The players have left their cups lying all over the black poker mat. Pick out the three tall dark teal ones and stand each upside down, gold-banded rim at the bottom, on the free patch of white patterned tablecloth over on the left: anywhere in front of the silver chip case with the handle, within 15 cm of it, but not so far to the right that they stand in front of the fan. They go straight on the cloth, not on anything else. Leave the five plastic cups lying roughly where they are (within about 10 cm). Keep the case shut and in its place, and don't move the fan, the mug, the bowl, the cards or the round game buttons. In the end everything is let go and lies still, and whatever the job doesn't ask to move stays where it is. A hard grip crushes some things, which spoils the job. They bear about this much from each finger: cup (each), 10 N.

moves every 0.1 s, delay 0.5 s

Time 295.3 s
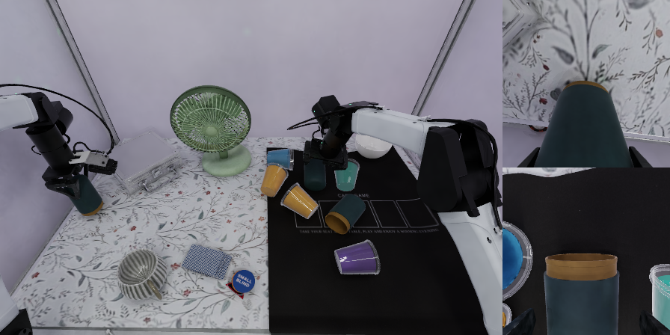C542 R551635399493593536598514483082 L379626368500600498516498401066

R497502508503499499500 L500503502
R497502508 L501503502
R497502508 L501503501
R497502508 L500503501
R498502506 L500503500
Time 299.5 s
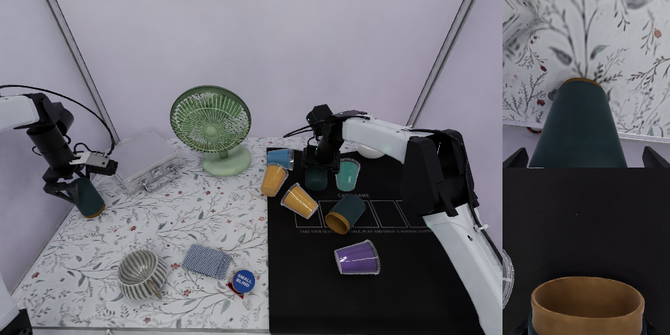C542 R551641402496594535598511483067 L379625368500600497516497401089

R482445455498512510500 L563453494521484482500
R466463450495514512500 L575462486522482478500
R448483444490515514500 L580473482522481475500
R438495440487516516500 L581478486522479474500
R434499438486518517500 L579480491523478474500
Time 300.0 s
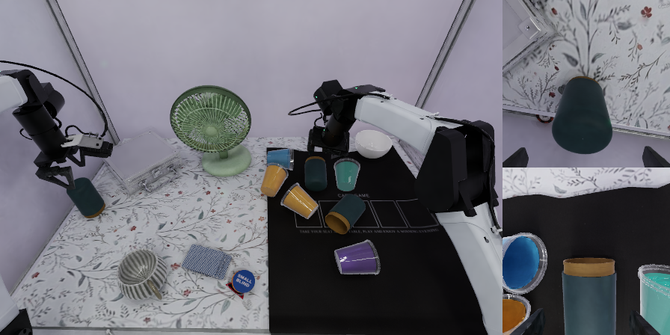C542 R552620399494592539597514482066 L383612369507600501522499402089

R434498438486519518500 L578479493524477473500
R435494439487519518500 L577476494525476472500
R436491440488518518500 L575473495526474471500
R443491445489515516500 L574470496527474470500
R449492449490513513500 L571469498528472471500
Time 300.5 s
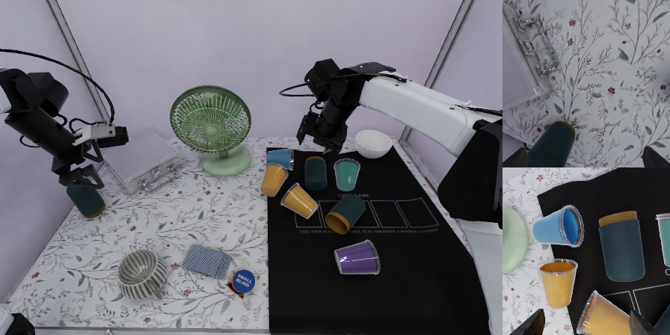C542 R537605384487591539591527468066 L410601358526594523540511409089

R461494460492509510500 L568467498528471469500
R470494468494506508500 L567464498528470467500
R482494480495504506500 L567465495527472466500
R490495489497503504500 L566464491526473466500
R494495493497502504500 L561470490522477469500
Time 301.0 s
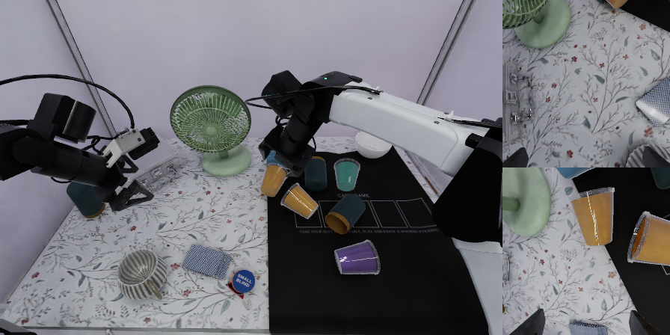C542 R512604364476592532578538451066 L441598346543576548560515421089

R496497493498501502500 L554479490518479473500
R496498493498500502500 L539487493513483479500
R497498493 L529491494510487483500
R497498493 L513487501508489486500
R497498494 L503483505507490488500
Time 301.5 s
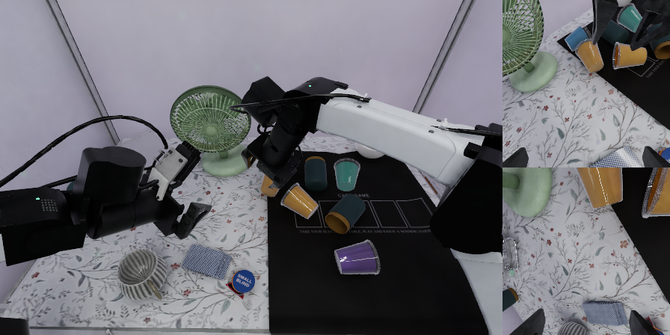C542 R503603356472591529573540444066 L473594334552550569574514434089

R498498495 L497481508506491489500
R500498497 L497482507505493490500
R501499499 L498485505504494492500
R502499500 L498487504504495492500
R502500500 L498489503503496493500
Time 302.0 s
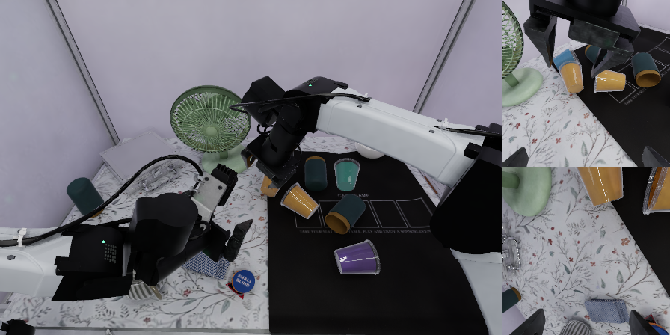C542 R503603355471591529571541443066 L489597327552537577580511441089

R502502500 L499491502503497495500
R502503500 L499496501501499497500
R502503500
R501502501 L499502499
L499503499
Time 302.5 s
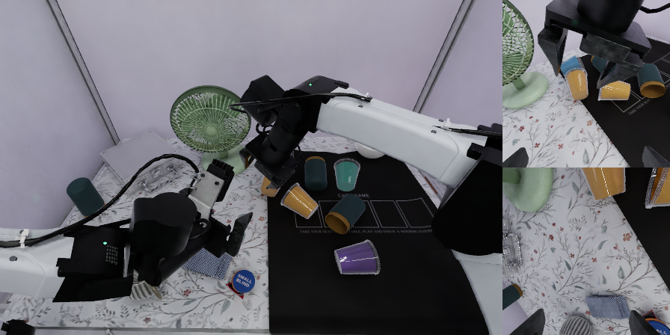C542 R502602354469591528571542443066 L489594329549532581584508446089

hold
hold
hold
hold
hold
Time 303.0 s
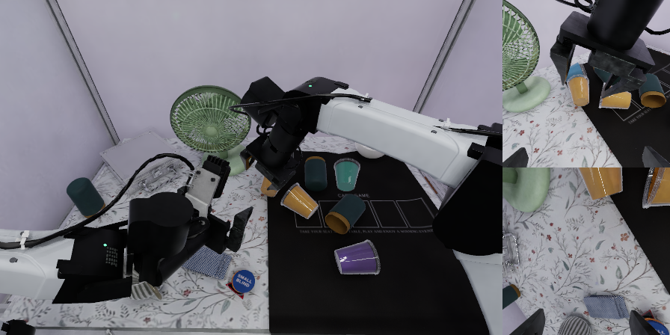C542 R502603354470591528572541443066 L489592329549528583585506448089

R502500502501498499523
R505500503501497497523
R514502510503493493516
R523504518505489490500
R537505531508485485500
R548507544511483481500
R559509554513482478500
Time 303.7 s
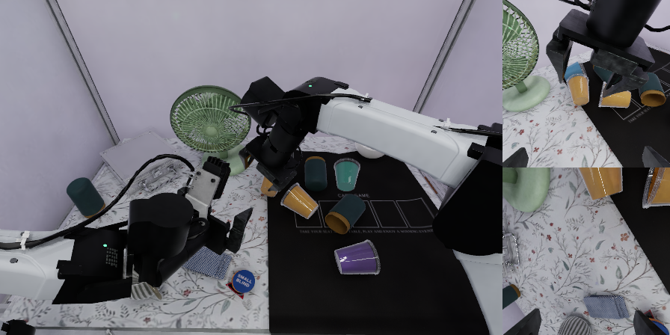C542 R502603354470591528572541443080 L489592329549529582585506447089

R564512559514480475500
R564517561514480474500
R562519563514480474500
R555526561513483477500
R549533559512485480500
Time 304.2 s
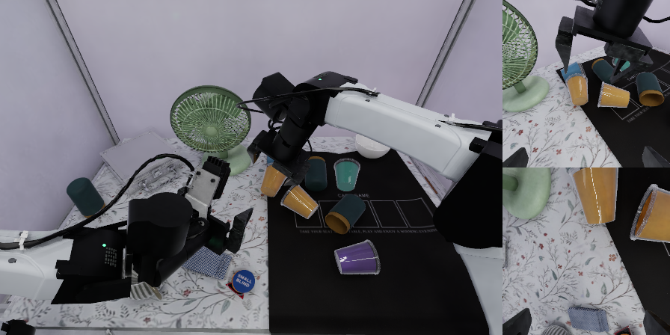C542 R512603361476592530582536456088 L489592329550529582584506447089

R542544549508489484500
R537553541505492487500
R528555530502495491500
R522554522500497493500
R514544515500498495500
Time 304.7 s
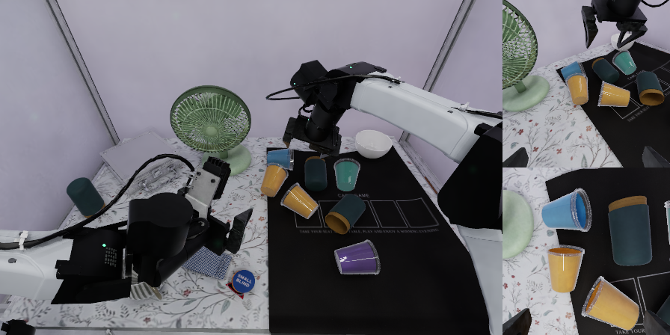C542 R536604381491590542595520476088 L489592329550529582584506447089

R510536511499499496500
R505527509500499497500
R504522508500499497500
R504521507499500497500
R505520506499500497500
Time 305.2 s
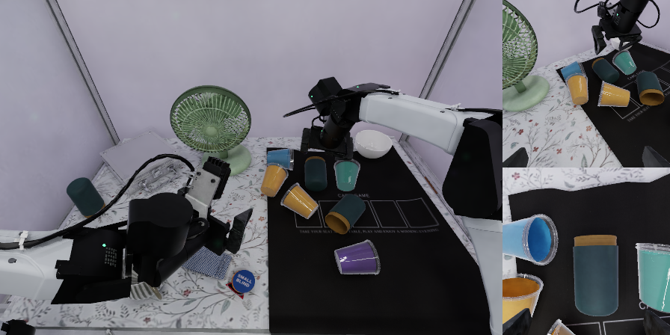C542 R549617391498590544598510483088 L489592329550529582584506447089

R505520506499500497500
R505520506499500497500
R505519504498500497500
R504514502499500497500
R502505501
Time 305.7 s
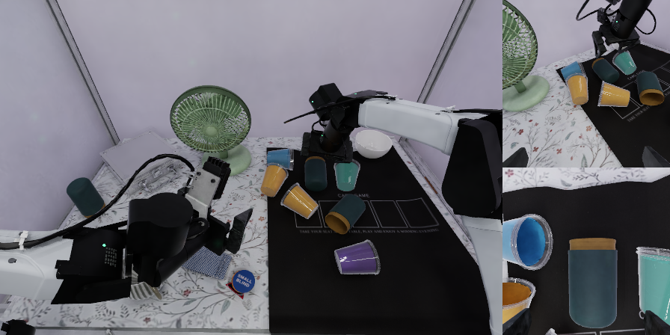C542 R550620392498590545598510484088 L489592329550529582584506447089

R501498501
R499495501
R499495500
R499496499
R499496499
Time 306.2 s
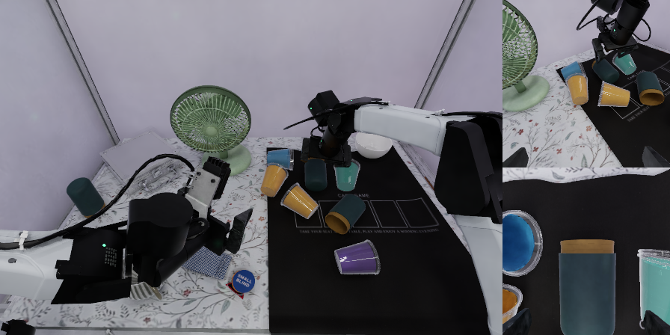C542 R551626393500590543598507484088 L489592329550529582584506447089

R499496499
R499496500
R500496500
R500496500
R500496500
R500496500
R500497500
R500497500
R500497500
R500497500
R500497500
R500498499499500500494
R500500498498500500494
R500505501497500499495
R499509504496499499500
R497518511495499499500
R496533515494499498500
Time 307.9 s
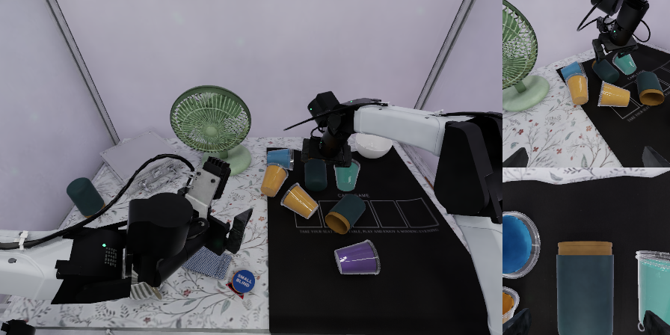C542 R551626394501590543599506484088 L489592329550529582584506447089

R498551517492499497500
R500560515491499497500
R502554512492499497500
R502544509494499498500
R501532504496499499500
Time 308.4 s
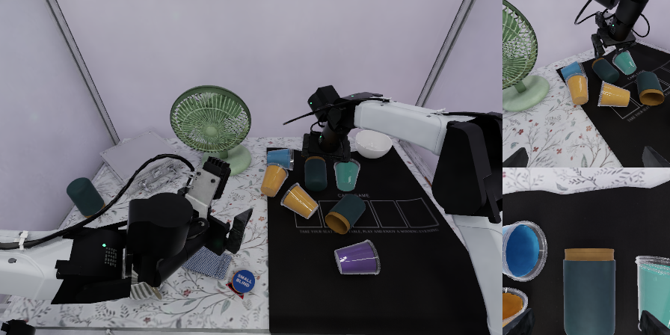C542 R550623396501589545598507484083 L489592329550529582584506447089

R500525502496499500500
R500521501497499500500
R499520501497499500500
R500520500497499500500
R500521500497499500500
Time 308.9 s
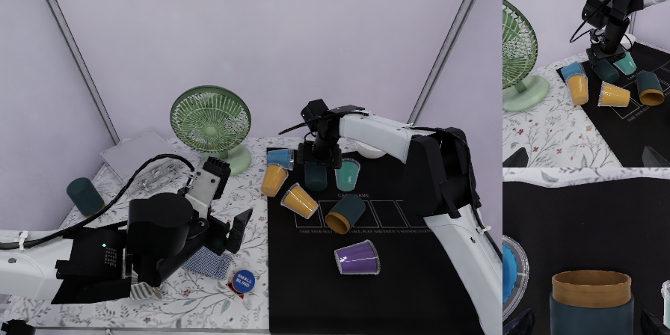C542 R550637402503591541599504483083 L489592329550529582584506447089

R499521500497499500500
R500520500497499500500
R499519500497499500500
R499513500
R498503502
R497495503
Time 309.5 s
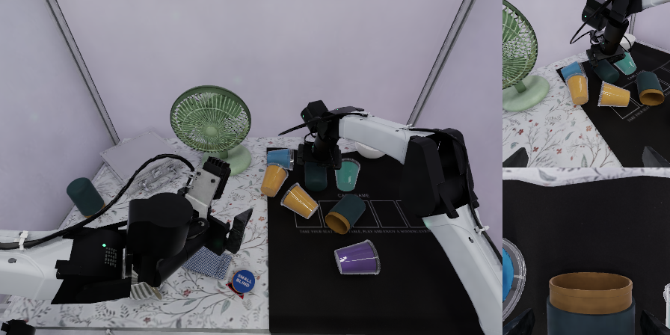C542 R550638403504591540599504483083 L489592329550529582584506447089

R497492503
R499495502
R500497500
R500497500
R500497500
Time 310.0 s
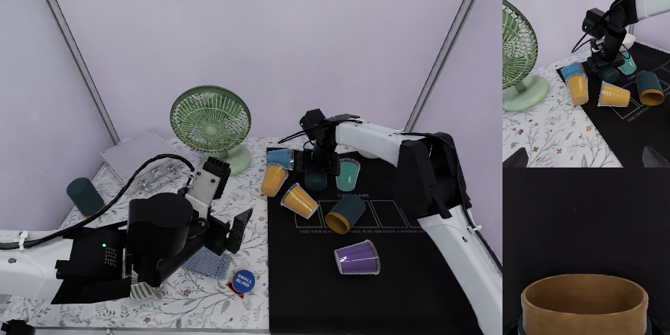C542 R551644402504593537599502484083 L489592329550529582584506447089

R500497500
R500497500
R500497500
R500497500
R500497500
R500498499
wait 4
R501499499500500500484
R500499499499500500484
R500499499500500500489
hold
hold
hold
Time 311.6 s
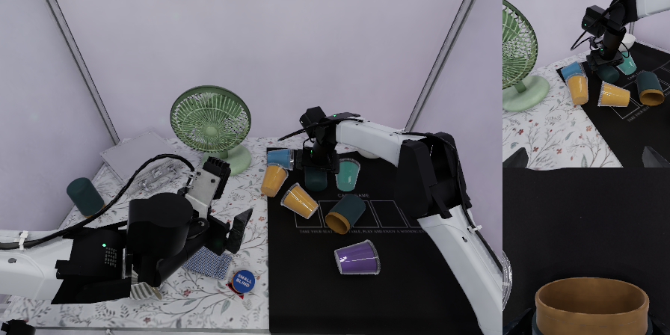C542 R550643403503592538599503484080 L489592329550529582584506447089

hold
hold
hold
hold
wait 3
R500500500500500500507
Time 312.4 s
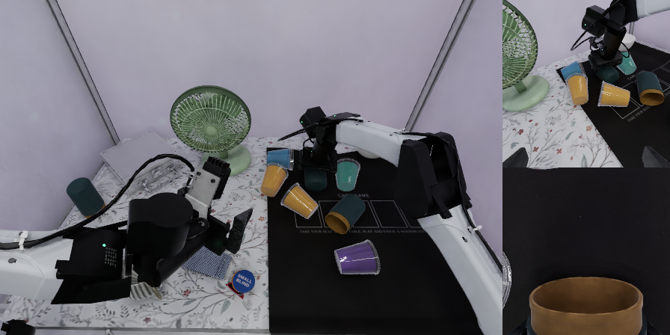C542 R550643403503593538599503484068 L489592329550529582584506447089

R500500500500500500507
R500500500500500500505
hold
hold
hold
R500500500500500500492
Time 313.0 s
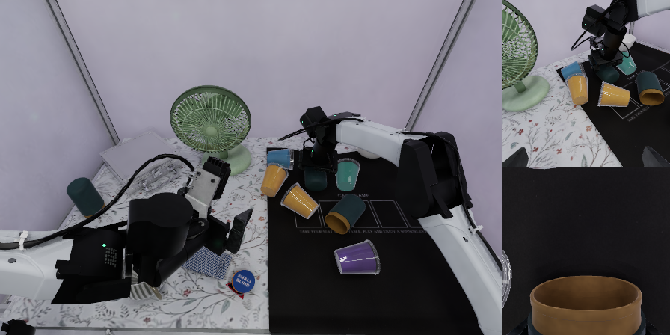C542 R550643402503593538599503484071 L489592329550529582584506447089

R500500501500500500492
R500500501500500500494
hold
hold
hold
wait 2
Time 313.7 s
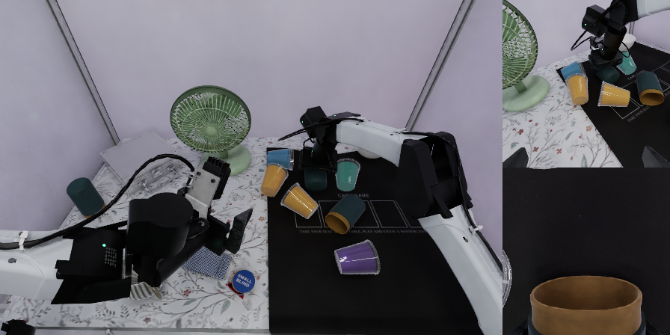C542 R550643402503593538599503484067 L489592329550529582584506447089

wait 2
R500500499
R501500498499500500500
R502496497
R502492496498500499500
R502481495
R502470494
R505457490501500500500
R507445484502500501500
R509431480504500502500
R510425477505500502500
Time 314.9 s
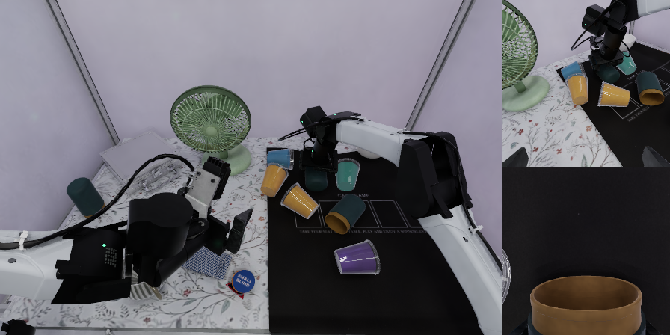C542 R550642402504593537599503484067 L489592329550529582584506447089

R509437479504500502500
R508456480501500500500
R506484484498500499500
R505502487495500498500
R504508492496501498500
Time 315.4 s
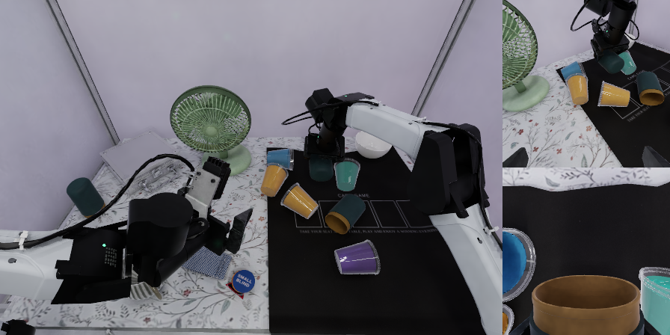C542 R552624399502592540599505484067 L489592329550529582584506447089

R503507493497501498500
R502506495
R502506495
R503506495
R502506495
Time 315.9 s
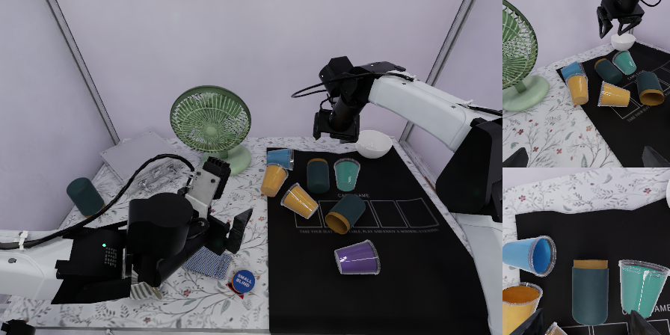C542 R554606395500589546598508485066 L489592329550529582584506447089

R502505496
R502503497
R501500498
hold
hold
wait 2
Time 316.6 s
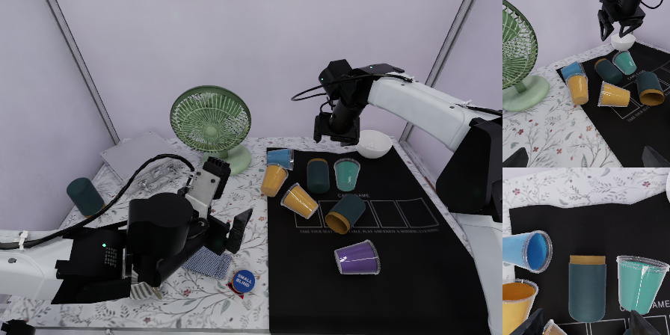C542 R554608394500590544599507485066 L489592329550529582584506447089

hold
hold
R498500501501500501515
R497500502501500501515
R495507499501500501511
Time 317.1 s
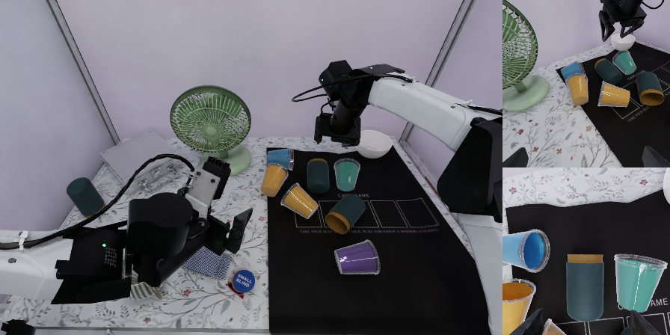C542 R555608394501590544598506484066 L489592329550529582584506447089

R492514496500501501500
R489526491499501500500
R485533490498501500500
R485542492498500499500
R486547494498500500500
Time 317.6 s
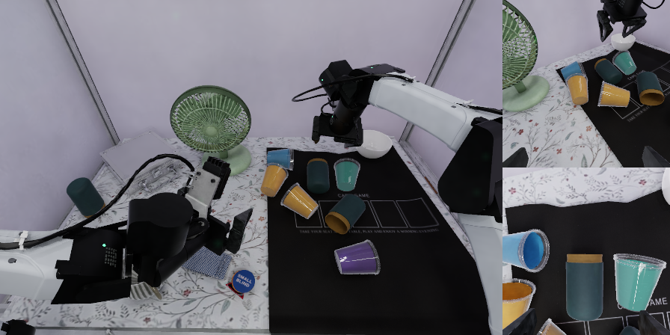C542 R555608394502590544598506483080 L489592329550529582584506447089

R491550502499500500500
R494552508500500500500
R497550514500500500500
R500556515
R503557512497500498500
